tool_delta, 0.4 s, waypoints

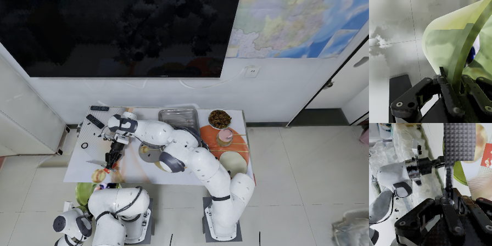R -428 1136 393, -36 48 -80, 28 87 40, 17. L -542 1351 202, 6 93 36, 4 -36 93, 20. Camera 1797, 2 85 53, 100 -2 0

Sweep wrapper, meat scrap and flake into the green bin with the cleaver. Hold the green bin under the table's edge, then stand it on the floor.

R477529458501498499483 L467500501501500501481
